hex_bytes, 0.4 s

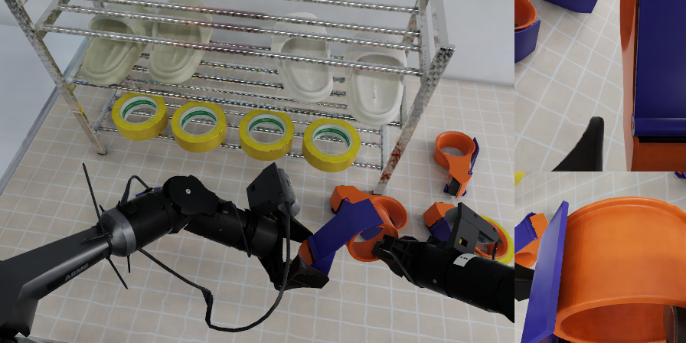R 192 567 226, -44 73 53, 79 59 -17, 8. L 80 572 220, 83 53 -13, 12 -41 -91, 85. Camera 768, 0 84 55, 100 0 0

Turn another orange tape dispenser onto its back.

7E185A8237DC7D684FFFF74884F64C88973780550A
